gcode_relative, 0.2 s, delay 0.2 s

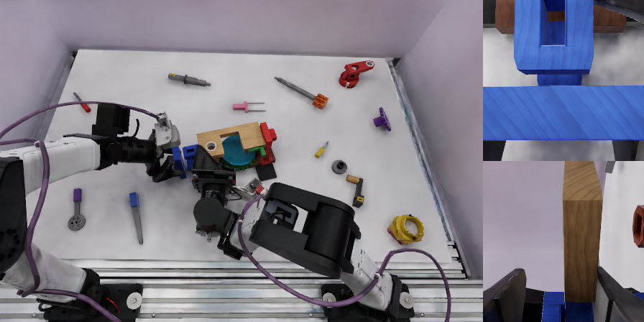R 325 78 102, 100 -6 1, 0 -2 -100, 39. L 330 146 51, 22 -83 -52, -97 -25 -1, 60. Camera -2 3 704, 46 -3 -89, 0 -100 3

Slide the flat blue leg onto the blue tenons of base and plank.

T1 G91 G1 X1.7 Y0.2 Z0.6 A0.0 B0.0 C0.0 S40.1
T2 G91 G1 X1.2 Y-1.7 Z-0.1 A0.0 B0.0 C-0.4 S18.7
